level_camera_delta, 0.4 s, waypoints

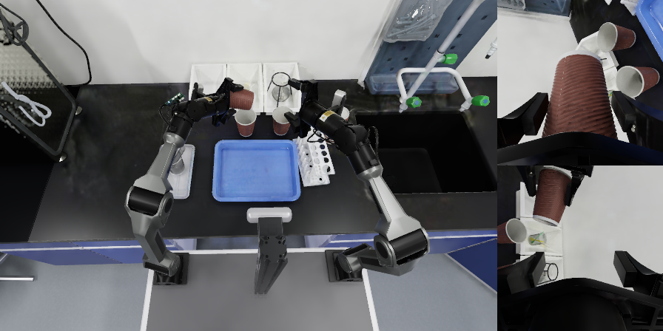R 119 623 533, -55 30 78, 5 -92 39, 85. L -46 727 623, 56 51 65, -31 86 -41, 75. Camera 1047, 0 89 46, 100 0 0

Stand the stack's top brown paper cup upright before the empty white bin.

R504507493496499499501 L475560517498498529499
